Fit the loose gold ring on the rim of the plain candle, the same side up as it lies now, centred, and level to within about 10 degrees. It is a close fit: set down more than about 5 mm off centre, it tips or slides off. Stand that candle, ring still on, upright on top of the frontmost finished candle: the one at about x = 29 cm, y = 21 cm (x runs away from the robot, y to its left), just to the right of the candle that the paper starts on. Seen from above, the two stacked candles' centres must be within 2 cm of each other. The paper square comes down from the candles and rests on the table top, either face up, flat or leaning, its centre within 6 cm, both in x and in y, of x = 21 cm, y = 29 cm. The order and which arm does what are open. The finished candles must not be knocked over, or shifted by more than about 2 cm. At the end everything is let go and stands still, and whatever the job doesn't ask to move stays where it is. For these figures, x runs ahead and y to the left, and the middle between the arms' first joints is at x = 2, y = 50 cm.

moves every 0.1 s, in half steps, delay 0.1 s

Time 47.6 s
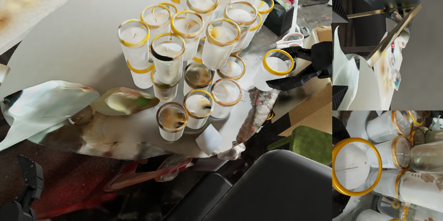C567 R577654350425565514519501598076e645550286 L408629276444527579582501558108e488658176

R497454503
R497482503
R496496501
R496494501
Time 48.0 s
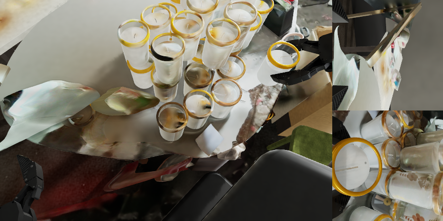C567 R577647350425565514519500598076e643545283 L408629276444527579582501558108e488658176

R496494501
R496494501
R497496501
R499496502
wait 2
